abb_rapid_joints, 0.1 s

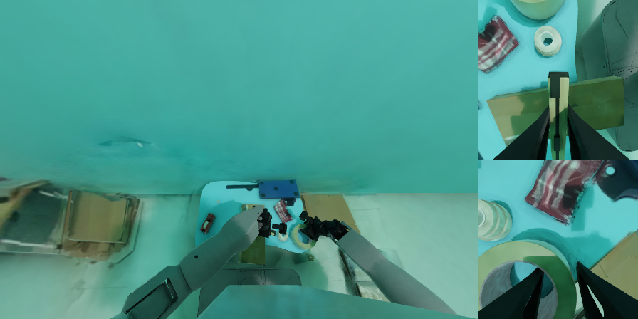R joints 15 -43 22 91 -4 -29 30, 368 -301 30, 27 32 -91, 76 -65 0, 45. L joints 8 18 -53 -95 -53 35 75, 337 -70 106, -6 -22 -97, -97 25 0, 22. Torso joints -555. Base. Camera 160 61 932, 60 0 -80, 0 -100 0
T_ROB_R: MoveAbsJ [15.4,-43.1,22.2,91.1,-3.6,-29.1,30.3], vmax, fine, tool0;
T_ROB_R: g_MoveTo 45.0;
T_ROB_L: MoveAbsJ [8.3,18.5,-53.3,-95.0,-53.4,34.7,74.9], vmax, fine, tool0;
T_ROB_L: g_MoveTo 22.4;
Set_torso [-555.0];
Set_base [0.0,0.0,0.0];

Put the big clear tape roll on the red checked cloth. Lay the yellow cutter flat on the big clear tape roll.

T_ROB_R: MoveAbsJ [17.8,-44.9,20.0,95.1,-5.0,-30.4,30.3], vmax, fine, tool0;
T_ROB_R: g_MoveTo 44.9;
T_ROB_L: MoveAbsJ [8.3,18.2,-53.4,-94.7,-53.7,34.4,75.1], vmax, fine, tool0;
T_ROB_L: g_MoveTo 0.0;
